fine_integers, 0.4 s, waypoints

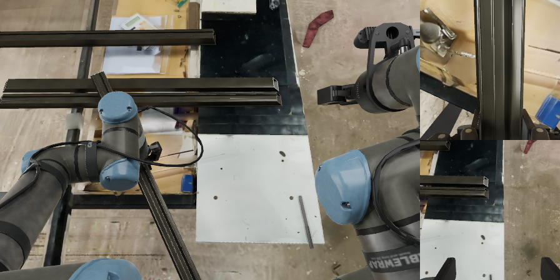R 374 -303 479, 48 1 -88, 3 -100 0, 88. L 381 158 137, 2 0 -100, 44 -90 0, 41. Camera -27 -31 1052, 48 0 -88, -1 -100 0
37406,-30325,47884,-30392,-523,-7708,8759,38063,15772,13722,-30581,-7167,-262,4134

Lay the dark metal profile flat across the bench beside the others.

37406,-30325,47886,-30392,-523,-7709,8760,48023,20162,13635,-28052,-14151,37,129
